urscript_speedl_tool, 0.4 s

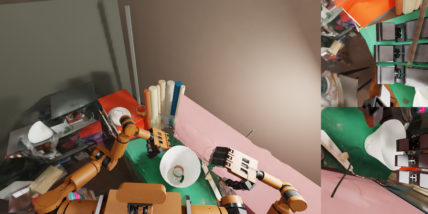R 367 867 257, -11 99 1, 24 3 -97, 61, tips -132 -49 135, -163 -118 131, -140 -147 129, -116 -172 116. L -50 939 399, -77 60 -21, 22 55 80, 5, tips -135 70 118, -104 76 110, -79 100 109, -57 124 98. Camera 1210, 2 75 66, 100 -3 0

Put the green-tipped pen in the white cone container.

speedl(in_tool([0.000, 0.000, 0.000, 0.00, 0.00, 0.00]), a=5) # right
rq_move(120) # right
set_thumb([0.000, 0.000, 0.000]) # right
set_index([0.000, 0.000, 0.000]) # right
set_middle([0.000, 0.000, 0.000]) # right
set_ring([0.000, 0.000, 0.000]) # right
speedl(in_tool([-0.168, -0.064, -0.087, -0.16, 0.10, 0.19]), a=5) # left
rq_move(247) # left
set_thumb([0.000, 0.000, 0.000]) # left
set_index([0.000, 0.000, 0.000]) # left
set_middle([0.000, 0.000, 0.000]) # left
set_ring([0.000, 0.000, 0.000]) # left
